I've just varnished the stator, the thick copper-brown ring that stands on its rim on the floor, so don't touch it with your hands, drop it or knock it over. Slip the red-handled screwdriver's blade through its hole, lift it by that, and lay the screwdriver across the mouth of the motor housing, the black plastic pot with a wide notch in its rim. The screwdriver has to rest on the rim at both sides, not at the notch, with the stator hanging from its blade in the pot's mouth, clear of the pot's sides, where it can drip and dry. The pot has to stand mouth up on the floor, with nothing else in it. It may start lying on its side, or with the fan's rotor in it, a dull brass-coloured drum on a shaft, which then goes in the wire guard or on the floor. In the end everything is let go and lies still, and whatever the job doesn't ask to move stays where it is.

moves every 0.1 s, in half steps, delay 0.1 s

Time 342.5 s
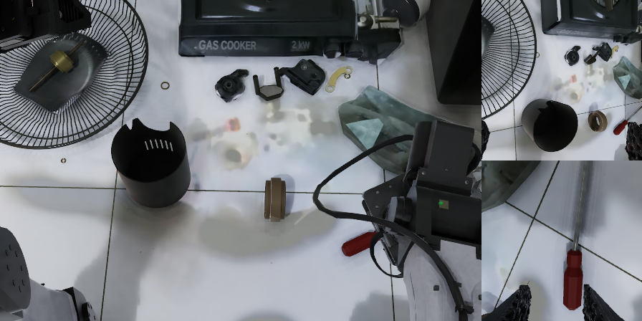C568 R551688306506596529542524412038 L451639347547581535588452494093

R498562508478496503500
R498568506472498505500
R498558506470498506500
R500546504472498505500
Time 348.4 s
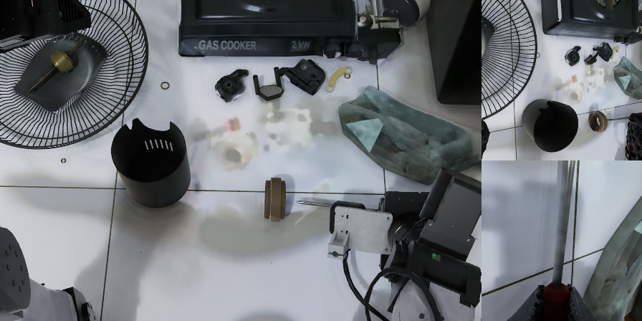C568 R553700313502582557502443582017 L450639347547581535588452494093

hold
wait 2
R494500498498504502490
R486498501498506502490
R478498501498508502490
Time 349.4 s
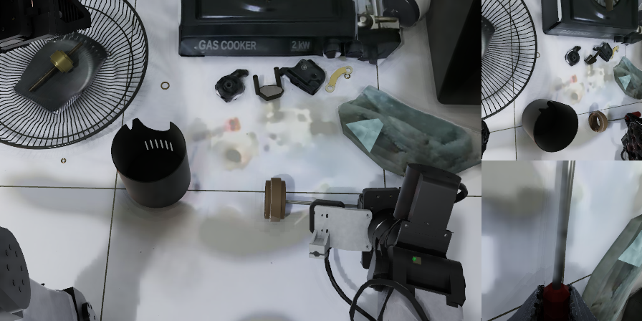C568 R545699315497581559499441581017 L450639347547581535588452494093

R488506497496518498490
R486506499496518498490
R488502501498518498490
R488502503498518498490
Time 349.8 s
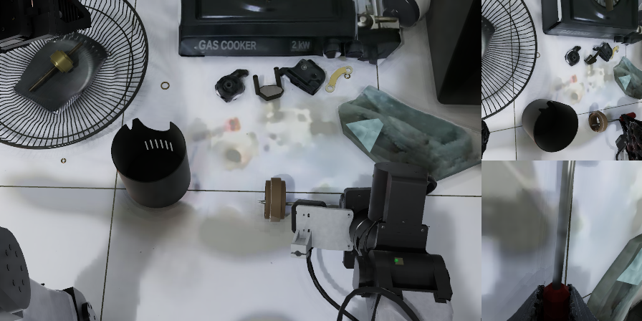C568 R538700315496582558498442582017 L450639347547581535588452494093

R490502505500518496490
R490502507500518496490
R490500509502518496490
R491498511502516496490
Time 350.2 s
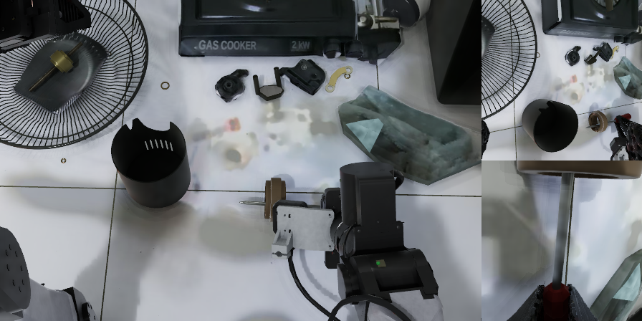C568 R533700315495581558498442581017 L450639347547581535588452494093

R489498511502514494490
R499496512502514494490
R511490515504516496490
R519488517506518496490
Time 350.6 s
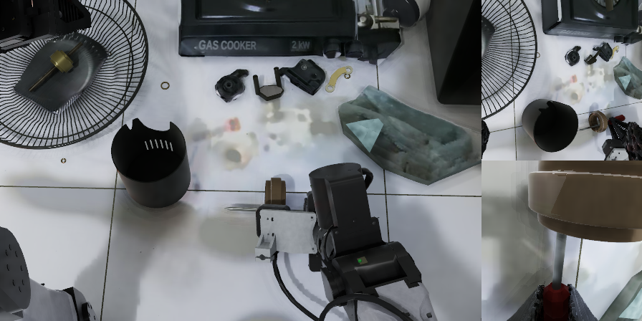C568 R529702314495583555497445583017 L450639347547581535588452494093

R519484517508516496490
R519484517506514496490
R517486515506512496490
R513486515506510496490
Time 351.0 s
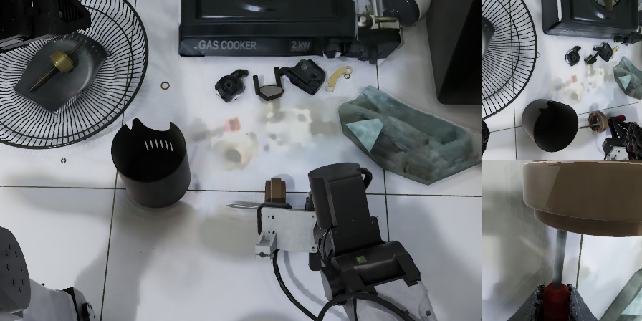C568 R530702314497583555499445583017 L450639347547581535588452494093

R509486514506508498490
R507488512504506498490
R502490508
R500496504
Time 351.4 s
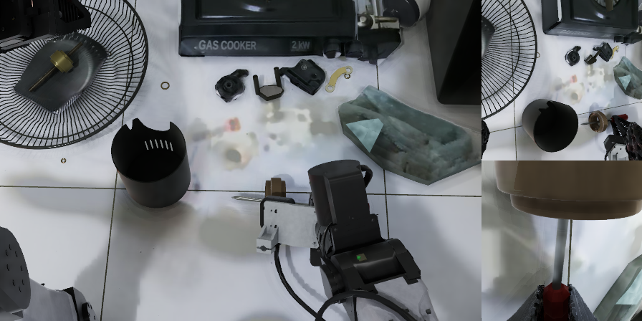C568 R531700316501582557502443582017 L450639347547581535588452494093

hold
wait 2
R500492496
R500482494496498502490
R500470494
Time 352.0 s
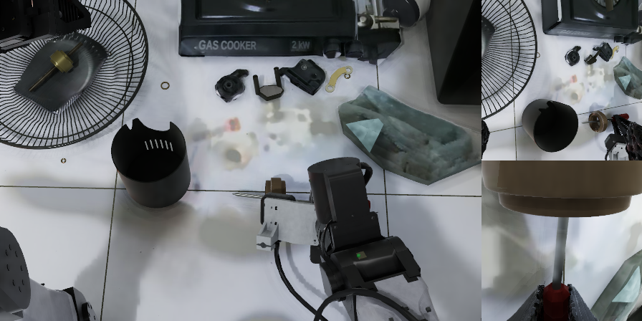C568 R531699317501582558502442582017 L450639347547581535588452494093

R499466488
R499470482492498502490
R499468482492498502490
R491444490
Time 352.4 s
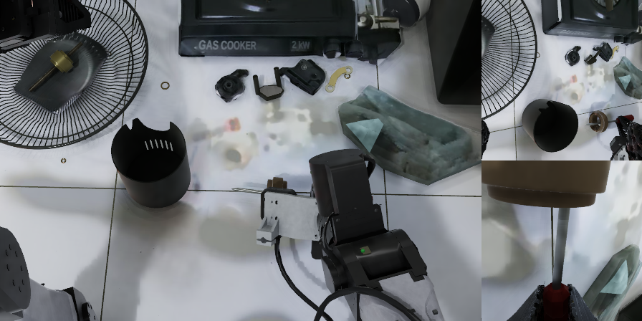C568 R531695315502583555502445583017 L450639347547581535588452494093

R484420501
R476394509504498506490
R473382511506498506490
R461386512504498506490
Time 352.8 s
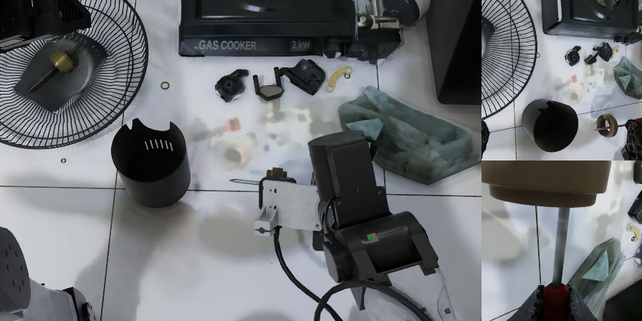C568 R529681318500582557501443582017 L450639347547581535588452494093

R453398512500498506490
R437420515498496504490
R425434518500496504490
R415452522500496504490
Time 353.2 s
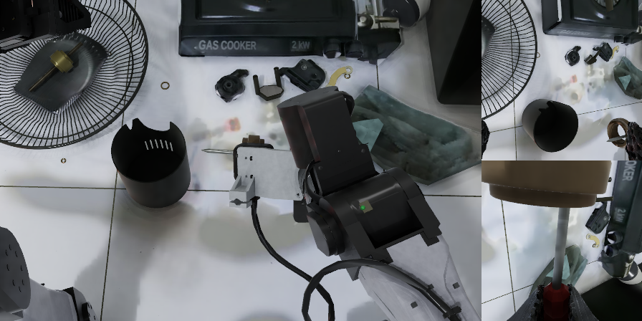C568 R519666321497582557497443582017 L450639347547581535588452494093

R409464525502496504490
R409470531502496504490
R408472533504496506490
R406468535506496506490
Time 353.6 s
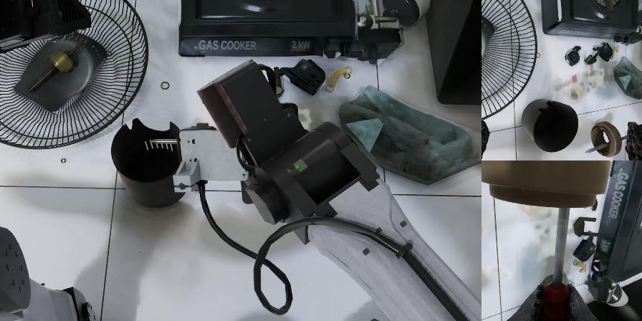C568 R504664325495584554491446583017 L450639347547581535588452494093

R404466537508496508490
R420480532509496510490
R439496527509498510490
R467512518508500508490
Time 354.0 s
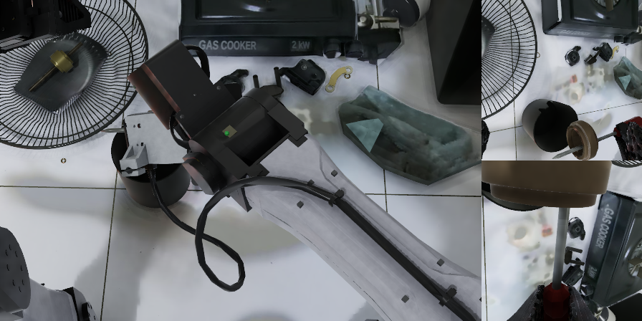C568 R492664329493584553487446583017 L450639347547581535588452494093

R479520511508502508490
R486512509508502508490
R490510505506502506490
R490500507506502506490
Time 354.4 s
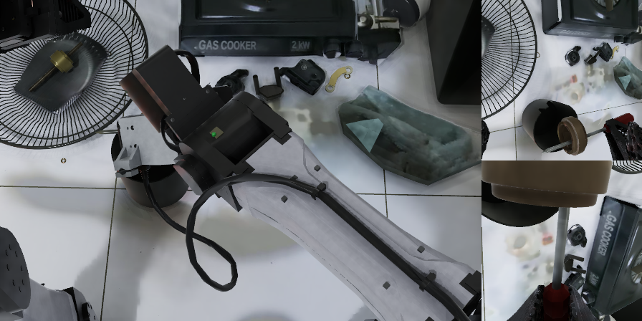C568 R490667330493584553487446583017 L450639347547581535588452494093

R488496507508502506490
R488498505506500506490
R490498505506500506490
R492498504504500506490
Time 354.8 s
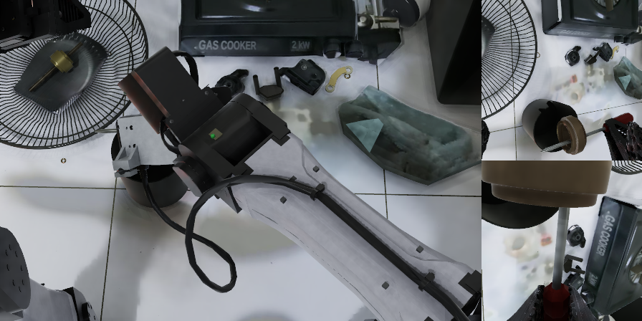C568 R489667330492583555488445582017 L450639347547581535588452494093

R494496502
R496494502
R498494500
hold
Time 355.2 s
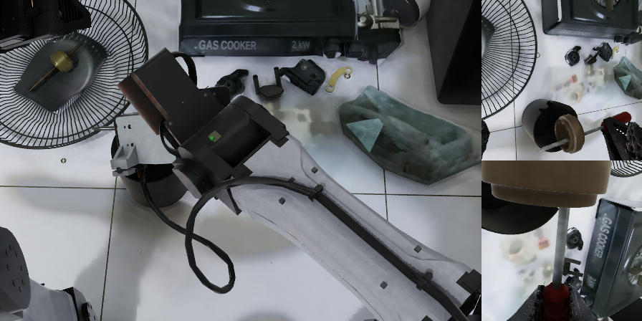C568 R489667331491582556489443582017 L450639347547581535588452494093

hold
R500498498
R500496498
hold
R500496498
R500496498
R500512498502500500490
R500526498
R500542498
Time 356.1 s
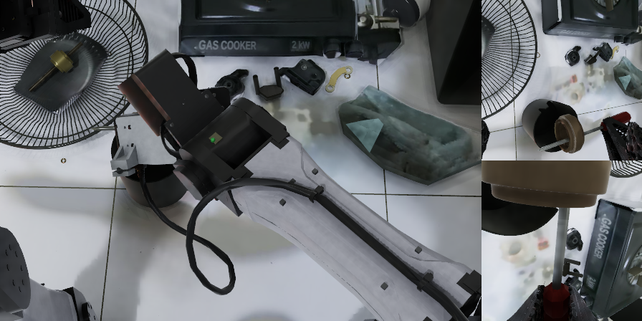C568 R489669330491582556489443582017 L450639347547581535588452494093

R498546500
R496544504
R494544506
R494534508
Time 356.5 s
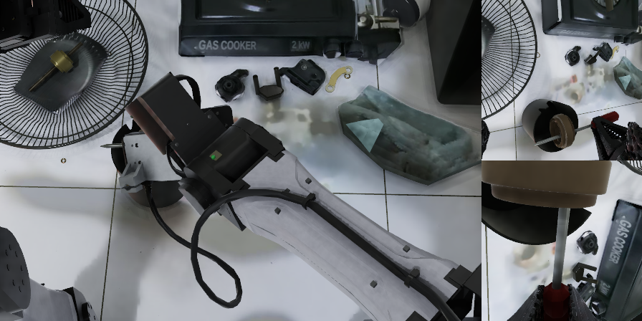C568 R490677329492583555488444582017 L450639347547581535588452494093

R495528510
R493522510
R494522508
R496518506
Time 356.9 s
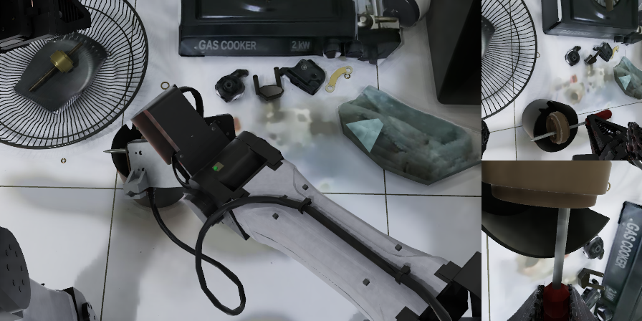C568 R490681329490582556489443581017 L450639347547581535588452494093

R498514506
R496510506
R496508506
R498510504
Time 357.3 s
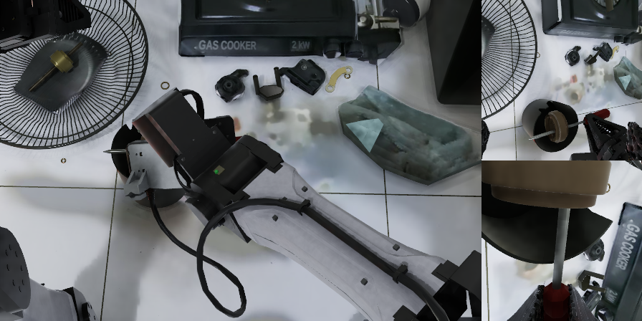C568 R489681329490582557490442581017 L450639347547581535588452494093

R500510504
R500512504
R500512502
R502510502
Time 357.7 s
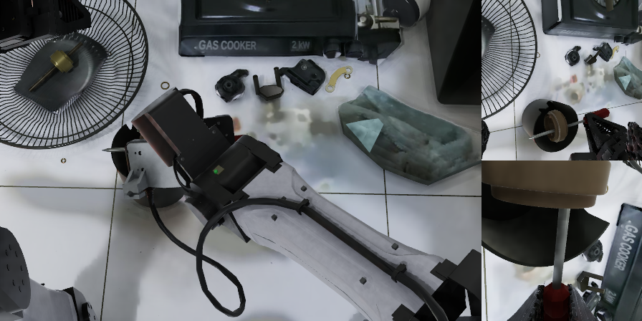C568 R489682330490581557490442581017 L450639347547581535588452494093

R502506500
R502504498
R502504498
R502504498
R502504498
R502504498
R502504498
R502504498
R502504498
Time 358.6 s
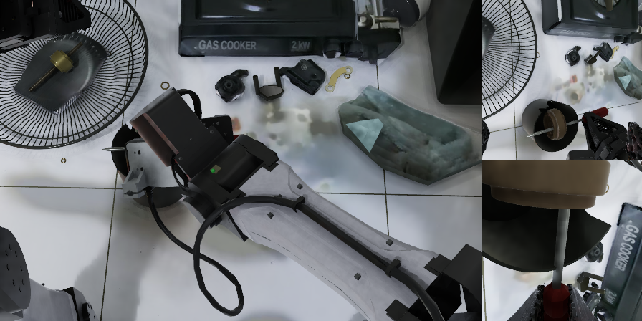C568 R489682330490581558490442581017 L450639347547581535588452494093

R502504498
R506506496496500496526
R508508492494502494526
R511492479494500494521
R512474467494500494500
R522456459494496492500
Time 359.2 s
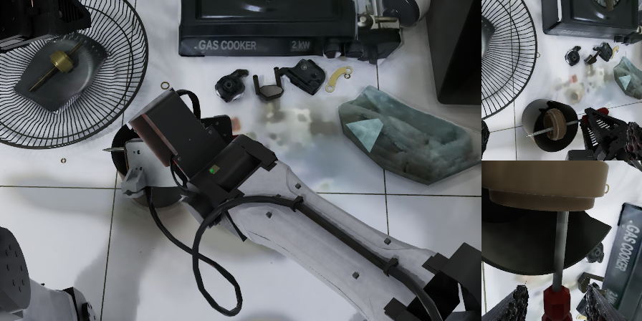C568 R488683329490582557490442581042 L450639347547581535588452494093

R530436454493496490500
R552414459496496492500
R568406460493498490500
R580406464493498490500
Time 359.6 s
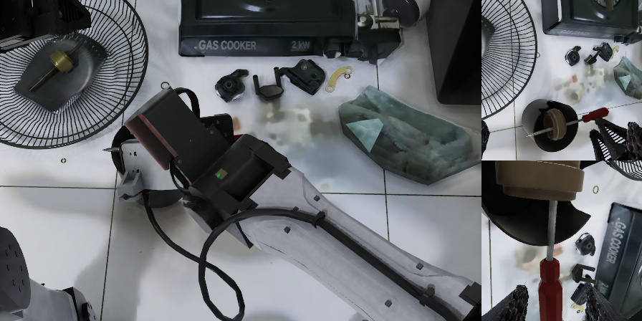C568 R490670326488580559491440580042 L450639347547581535588452494093

R584410468491498490500
R574432468489498489500
R558452467487494491500
R540480466486492491500
